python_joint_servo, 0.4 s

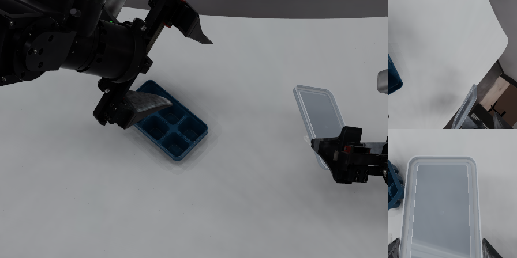R joints 7 94 31 12 -31 12, 325 -181 87, 46 57 -68, 22 -81 -54, 68. L joints -27 114 72 -9 26 -78, 394 10 125, 25 -65 -71, 58 -49 65, 87. Camera 72 -24 684, 41 3 -91, 7 -100 0
right.servo_j([0.116, 1.633, 0.539, 0.208, -0.539, 0.213])
right.gripper.move(0.068)
left.servo_j([-0.463, 1.989, 1.252, -0.163, 0.458, -1.363])
left.gripper.move(0.087)

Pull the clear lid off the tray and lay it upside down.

right.servo_j([0.195, 1.668, 0.302, 0.504, -0.155, -0.156])
right.gripper.move(0.055)
left.servo_j([-0.539, 2.201, 1.703, -0.857, 0.082, -1.422])
left.gripper.move(0.088)
